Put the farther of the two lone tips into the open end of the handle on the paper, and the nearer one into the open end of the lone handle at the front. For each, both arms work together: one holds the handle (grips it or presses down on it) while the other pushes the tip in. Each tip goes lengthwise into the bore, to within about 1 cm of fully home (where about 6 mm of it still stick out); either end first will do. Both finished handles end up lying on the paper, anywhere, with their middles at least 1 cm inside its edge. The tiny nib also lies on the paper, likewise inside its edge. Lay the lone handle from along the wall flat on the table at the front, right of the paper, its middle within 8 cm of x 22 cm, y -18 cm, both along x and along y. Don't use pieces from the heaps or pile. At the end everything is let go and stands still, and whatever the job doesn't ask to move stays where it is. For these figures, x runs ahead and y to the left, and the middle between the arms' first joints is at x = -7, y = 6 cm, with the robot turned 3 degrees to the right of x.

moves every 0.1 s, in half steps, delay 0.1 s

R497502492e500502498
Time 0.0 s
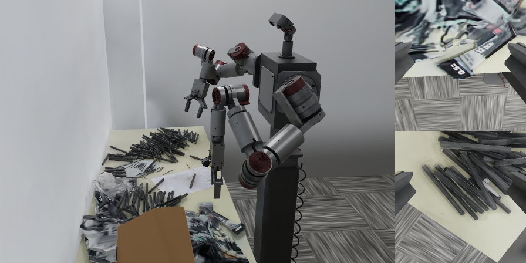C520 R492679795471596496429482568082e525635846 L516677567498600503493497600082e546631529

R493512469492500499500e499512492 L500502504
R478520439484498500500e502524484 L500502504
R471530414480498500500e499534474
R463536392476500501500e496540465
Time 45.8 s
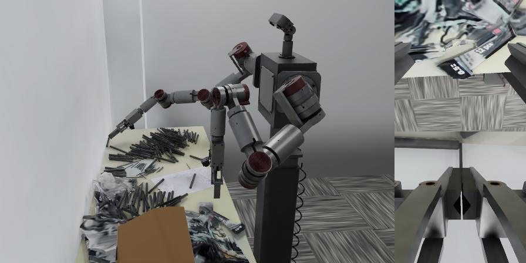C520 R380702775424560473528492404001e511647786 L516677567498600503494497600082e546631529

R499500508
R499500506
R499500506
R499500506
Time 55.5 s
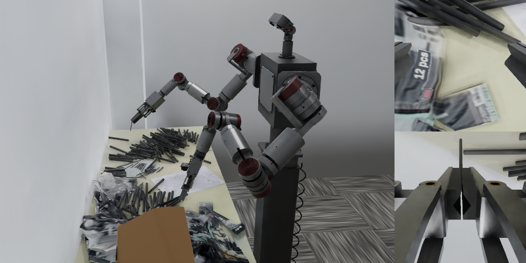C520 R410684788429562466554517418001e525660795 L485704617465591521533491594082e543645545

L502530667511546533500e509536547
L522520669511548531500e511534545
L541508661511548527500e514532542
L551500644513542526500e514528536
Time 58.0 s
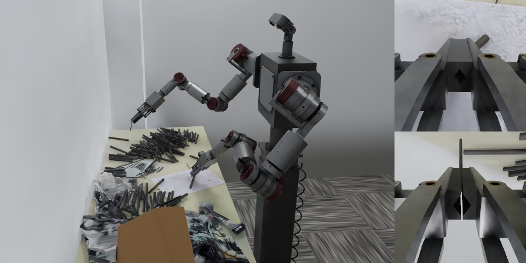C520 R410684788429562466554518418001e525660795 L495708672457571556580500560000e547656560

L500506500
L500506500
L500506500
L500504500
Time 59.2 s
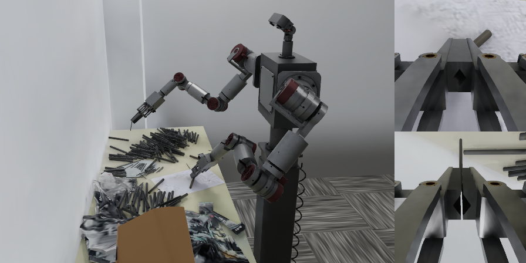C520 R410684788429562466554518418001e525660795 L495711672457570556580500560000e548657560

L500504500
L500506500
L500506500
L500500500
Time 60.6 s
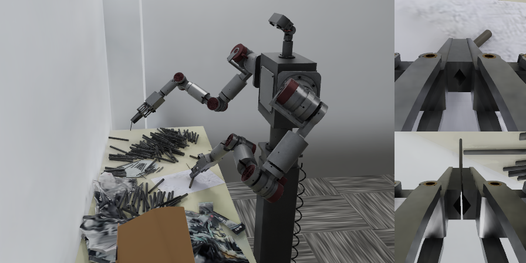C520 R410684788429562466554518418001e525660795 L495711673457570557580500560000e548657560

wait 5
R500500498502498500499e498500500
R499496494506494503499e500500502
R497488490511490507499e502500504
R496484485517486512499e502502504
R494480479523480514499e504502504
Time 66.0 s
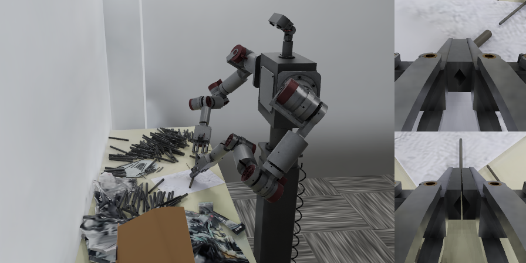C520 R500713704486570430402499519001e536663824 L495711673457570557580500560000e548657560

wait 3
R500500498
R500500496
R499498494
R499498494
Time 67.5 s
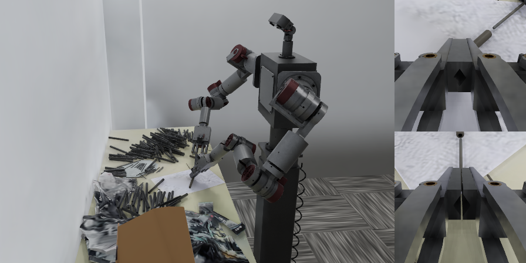C520 R500712701486570430402499519001e535663821 L495711673457570557580500560000e548657560

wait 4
R498500498
R498500496
R498500496
R500502496
R500500496
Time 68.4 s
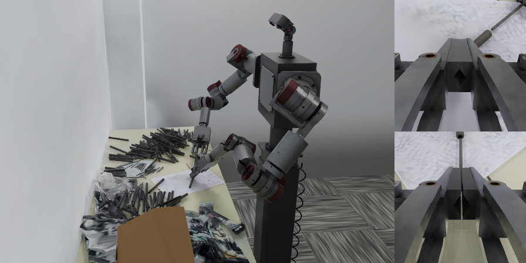C520 R500712700486570430402499519001e535664821 L495711673457570557580500560000e548657560

R499500494
R499500494
R498500496
R500500496
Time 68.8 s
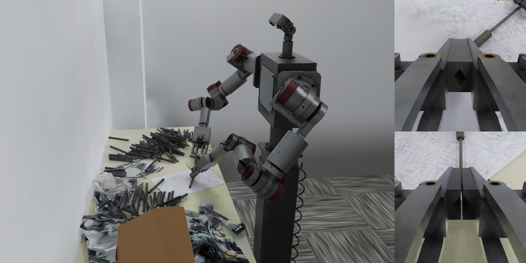C520 R500712699486570430402499519001e535664820 L495711673457570557580500560000e548657560

R500500496
R499500494
R498500496
R498500496
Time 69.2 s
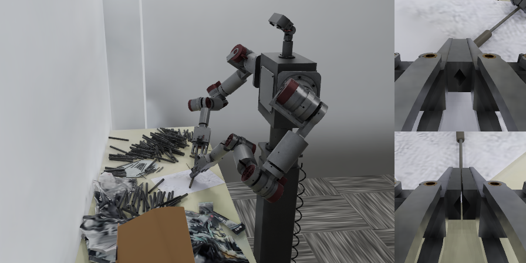C520 R500712698486570430402499519001e534664819 L495711673457570557580500560000e548657560

R499500494
R499500494
R500500496
hold
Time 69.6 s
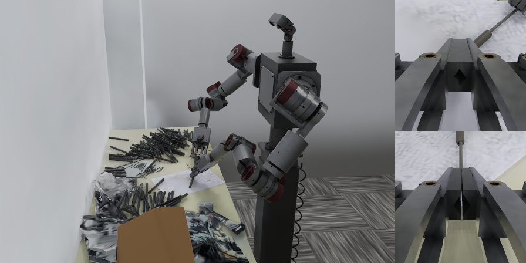C520 R499712697486570430402499519001e534664818 L495711673457570557580500560000e548657560

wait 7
R498500496
R499500492
R497500486
R496500479
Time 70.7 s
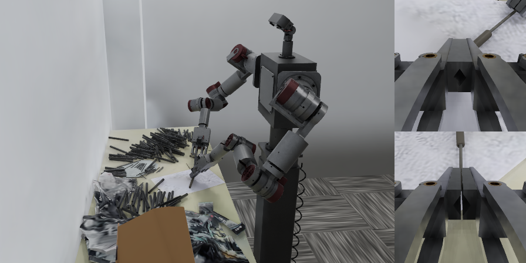C520 R499713696486570430402499519001e533665816 L495711673457570557580500560000e548657560

R496498477
R496498477
R496500477
R497498476
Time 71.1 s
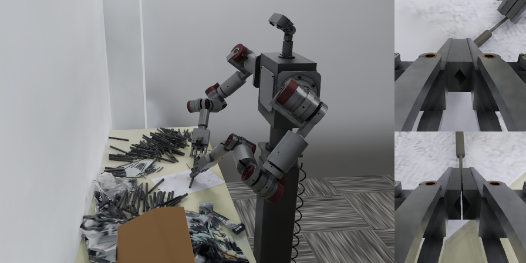C520 R498713691486570430402499519001e532665812 L495711673457570557580500560000e548657560

R498498478
R498498478
R498500482
R497500486
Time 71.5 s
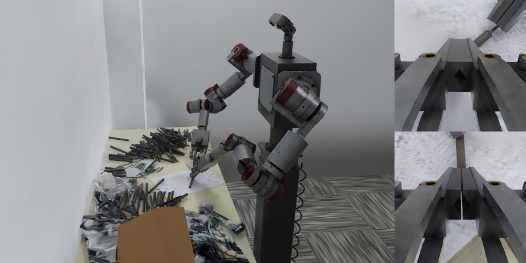C520 R498713687486570430402499519001e531666808 L495711673457570557580500560000e548657560

R499498494500498500514
R500498498500498500509
R500500500500500500506
hold
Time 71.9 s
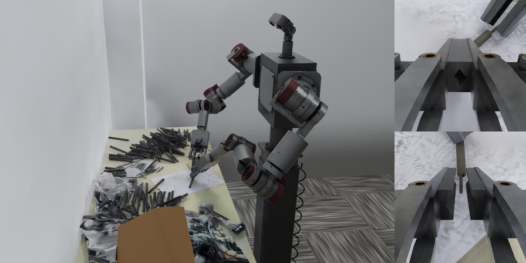C520 R498712686486570430402499519010e531666807 L495711673457570557580500560000e548657560

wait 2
R500500504
R501500510
R503500514
R502502518
R502502516
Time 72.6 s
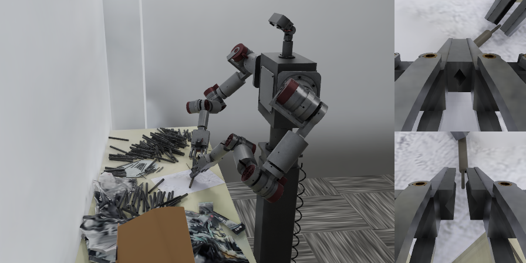C520 R499713688486570430402499518010e531666809 L495711673457570557580500560000e548657560

R501502512
R499500506500500500495
R500500502500500500495
R500500502500500500494
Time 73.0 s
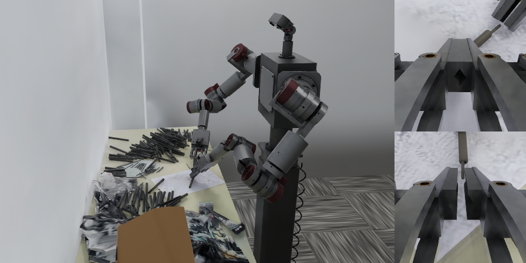C520 R499713690487571430402499518001e531665810 L495711673457570557580500560000e548657560

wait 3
R500500496
R499500494
R499500490
R499500488
R497500486
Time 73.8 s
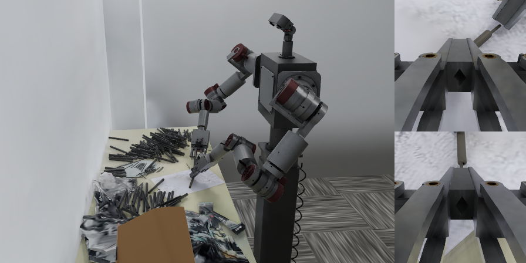C520 R498713689486571430402499519000e531665809 L495711673457570557580500560000e548657560

R497500486
R499500488
R499500490
R500500496500500500514
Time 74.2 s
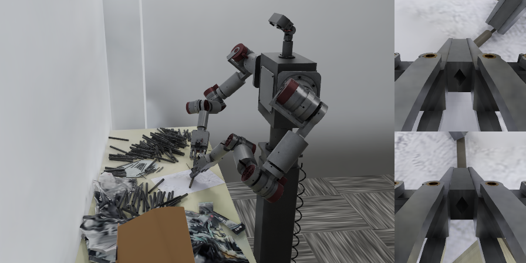C520 R498713687486570430402499518000e531666807 L495711673457570557580500560000e548657560

R500500498500500500505
hold
hold
hold
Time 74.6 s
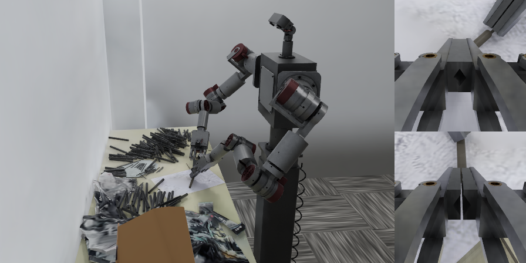C520 R498713686486570430402499518001e531666807 L495711673457570557580500560000e548657560

R500500500500500500505
R500500500500500500505
R502500502500500500508 L502492498
R502500504500500500507 L502482498
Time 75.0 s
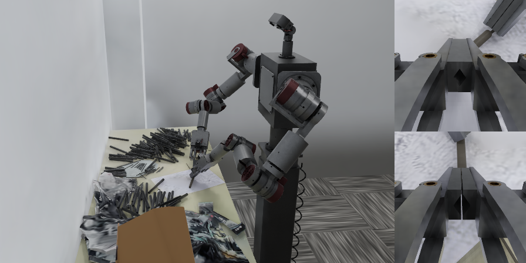C520 R498713686486570430402499518003e530666807 L495711673457570557580500560000e548656560

R501490508500500500506 L503472494500500500514
R501478510 L503466486500500500510
R501464514504498500500 L504466478500500502517
R502452516506496503500 L503468472500500502509
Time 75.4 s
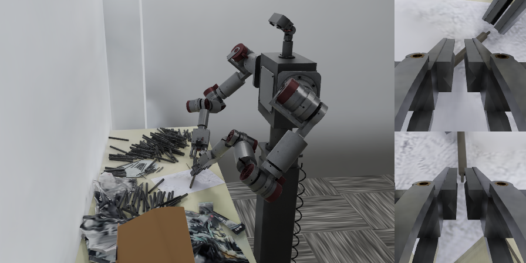C520 R499709688487571431402499518007e528664807 L497705670457571556580500560012e547655558

R506450523513488507507 L505468470500500500516
R509454529523482508507 L505468470500500500512
R507452529525480511508 L505468472500500500517
R507450529525478511505 L505468470500500500511
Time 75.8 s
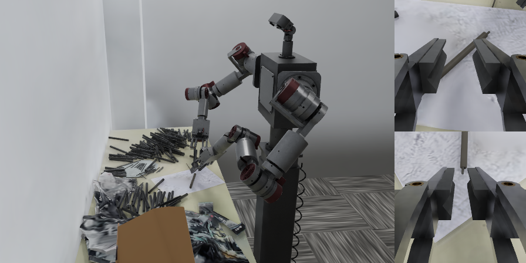C520 R501700695490580441401492507014e519658802 L499699664458571557580500560031e547652553

R509452529525478511507 L505468470500500502516
R509452527523478510505 L505468470500500502511
R509452529523478510507 L505468470500500500517
R509452529525478511505e473464429 L505468470500498500512e510498485
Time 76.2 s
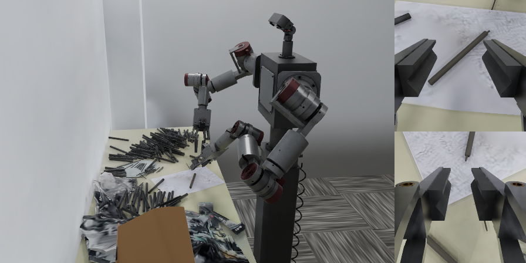C520 R503691701493589455401487490022e508649792 L500692659458571557580500560050e547650548

R508460521521482510500e489478432 L503472476500498500509e511504489
R513470513515486506500 L506480483
R505484507506492503500 L503490490
R500492502 L498496496
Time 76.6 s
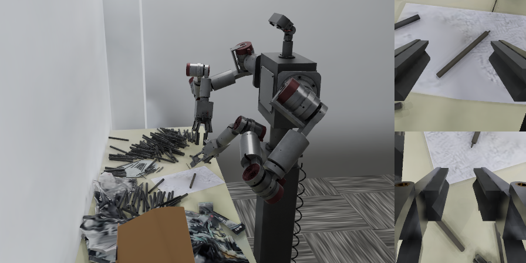C520 R504685705492593465404483478024e505644783 L501688655457571556580500560058e548650546

Re505504494
Re505506492
hold
hold
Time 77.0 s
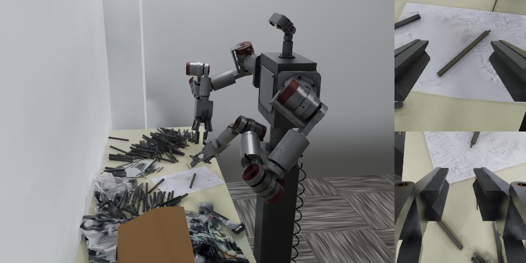C520 R504685705492593465404484478024e505644782 L501688655457571556580500560058e548649546

hold
R504512502506496503500e503502488
R509542511519486506500e511508471
R518574524537472512500e524514448
R526590539550460517500e535518431
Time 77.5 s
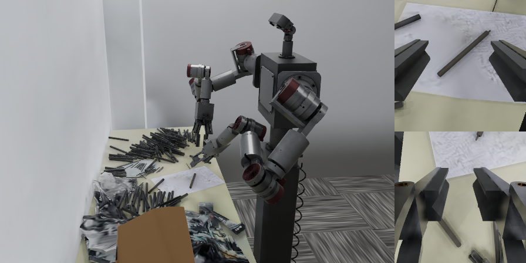C520 R505693708490597478408482465024e508646776 L501688655457571557580500560058e548649546

R529586549558454520500e544520424
R524570555560452520500e548518425
R519546550554456520500e547514433
R512524539542466517500e542510448
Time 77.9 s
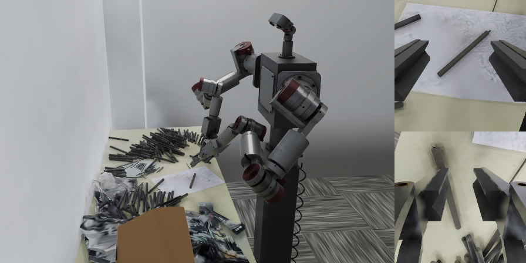C520 R509708720476596515428493431024e515649763 L501688655457571556580500560058e548649546

R508510523527478509500e528506467
R508502505510492503500e512502485
hold
hold
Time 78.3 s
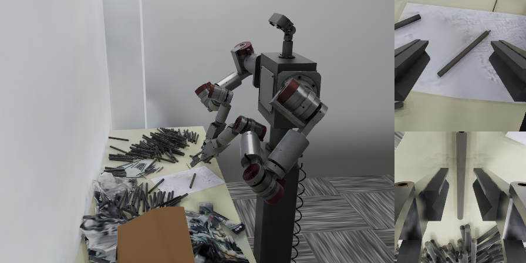C520 R510709722471593523436499424024e520650758 L501688655457571556580500560058e548649546

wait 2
R500502502
R498504502
R498504502
hold
R498504502
R498504502
R498504504
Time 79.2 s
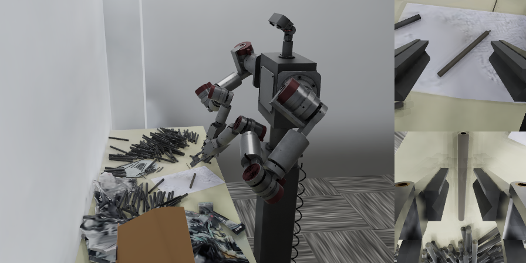C520 R510710723471593523436499424024e520650759 L501688655457571556580500560058e548649546

R498504502e510510501
R498504502e512510501
R502506502
R500506502
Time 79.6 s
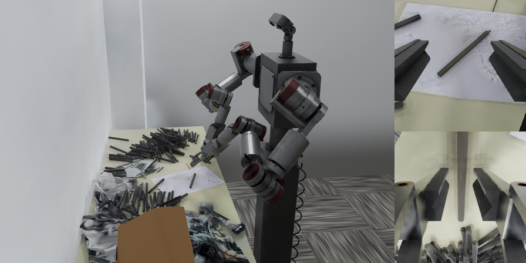C520 R510711723471593523435499424024e521652759 L501688655457571556580500560058e548649546

hold
R500502502
R498504502
R498506500
R500506500
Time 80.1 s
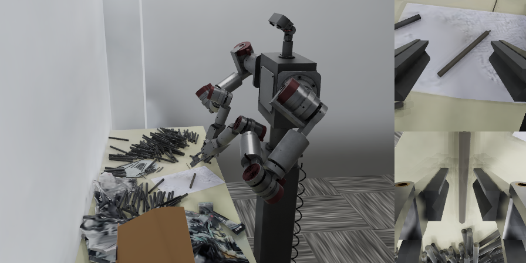C520 R510712723471593523436499424024e521652760 L501688655457571556580500560058e548649546

R500504500
R500504500
R500506500e512508499
R500504502e512510499
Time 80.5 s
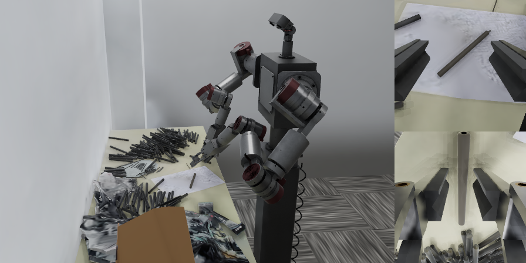C520 R509713723470593523436499423024e522653760 L501688655457571556580500560058e548649546

R502504500
R500504500
R500506500
R500506500
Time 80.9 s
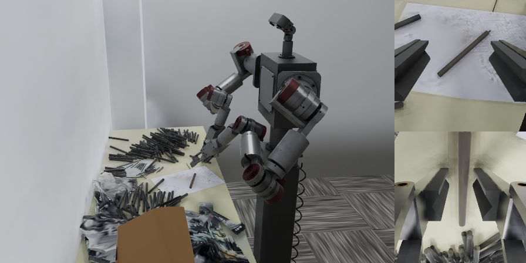C520 R509714724471593523435499424024e523654760 L501688655457571556580500560058e548649546

R502506500
R500504500
R500504500
R500500500
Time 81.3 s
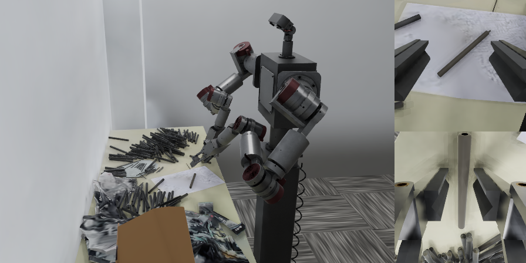C520 R509714723470593523436499423025e523654760 L501688655457571556580500560058e548649546

hold
hold
hold
R500500500500500500474
R500500500500500500474
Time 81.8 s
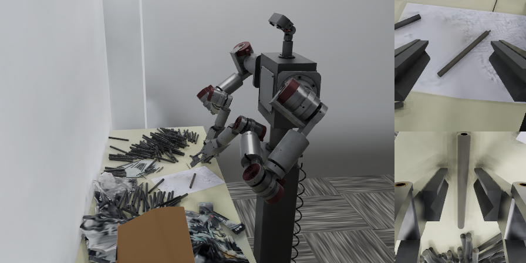C520 R510714724471593524437500423015e523654760 L501688655457571556580500560058e548649546

R500498498498502500485
R502496500500502500491
R502496504500502500491
R502496502500500500491
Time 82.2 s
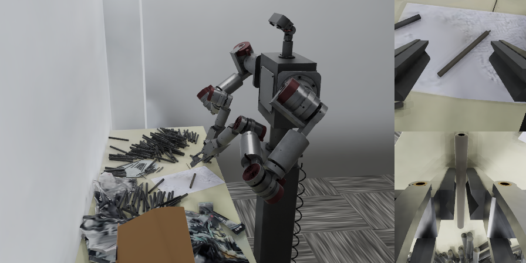C520 R510714724471593524436499423010e523654760 L501688655457571556580500560058e548649546

R500488500
R500480498
R499470492496506502491
R497462488494514501491
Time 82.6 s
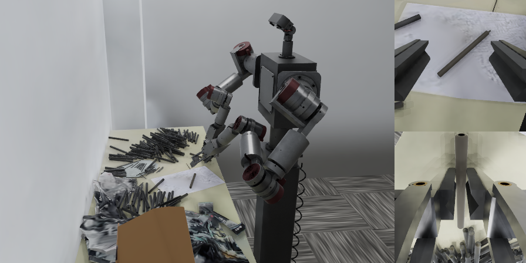C520 R510710724471593524434499425010e523653759 L501688655457571556580500560058e548649546

R498466480490522503491
R497474472485528504491
R497478470485530504491
R497478472486530503491
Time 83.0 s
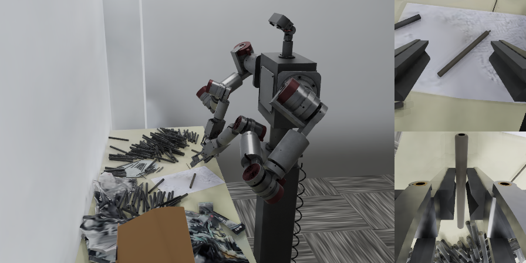C520 R509704719473594520421490439010e523650756 L501688655457571556580500560058e548649546

R498482478490522503491
R498486484492516501491
R499494492496508500491
hold
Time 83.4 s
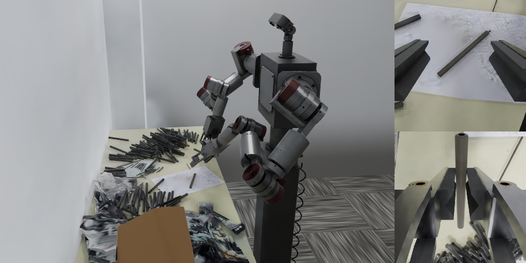C520 R509701716475595518414486451010e524649753 L501688655457571556580500560058e548649546

hold
hold
R500498498e502500500
R503500494496506502491e502502498
R505500490492512501491e504502500
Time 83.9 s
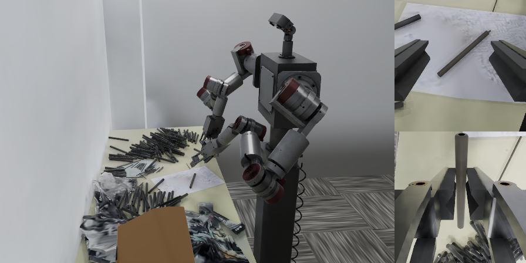C520 R509701715474595518413485453010e524649753 L501688655457571556580500560058e548649546

R505500488492516499491e506502499
R506500483488522499491e508504497
R508502479486528499491e510504497
R510502477484532496491e512506497
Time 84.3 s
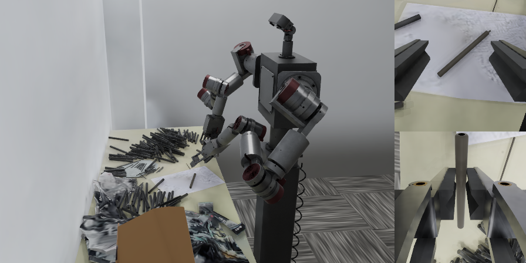C520 R510701712477596513407482469010e525650753 L501688655457571556580500560058e548649546

R509500473482538496491e512506497
R509500471480542496491e514506497
R509500469480546496491e516508498
R509500469479550494491e517508496
